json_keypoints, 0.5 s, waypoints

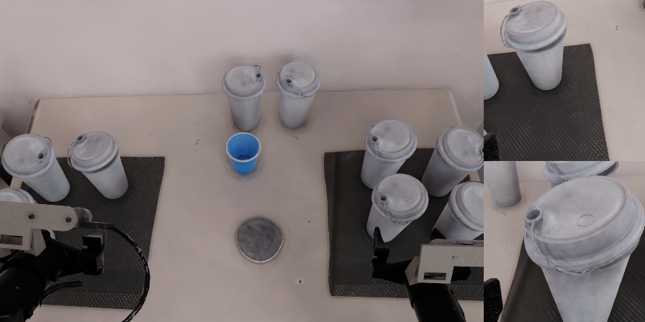R 269 -264 143, 92 -1 -38, -3 -100 -5, 93. L 250 251 239, 76 -10 -65, -12 -99 1, 93. Camera -2 -14 848, 52 2 -86, -1 -100 -3
{"right": {"points": [157.6, -262.7, 189.1, 270.2, -207.7, 146.0, 266.8, -320.1, 140.8]}, "left": {"points": [159.7, 262.9, 316.5, 243.6, 195.4, 239.1, 257.1, 307.5, 238.3]}}

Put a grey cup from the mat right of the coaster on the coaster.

{"right": {"points": [159.3, -257.7, 172.3, 265.5, -199.9, 117.5, 265.9, -313.4, 116.1]}, "left": {"points": [159.7, 262.9, 316.5, 243.6, 195.2, 239.1, 257.1, 307.8, 238.3]}}
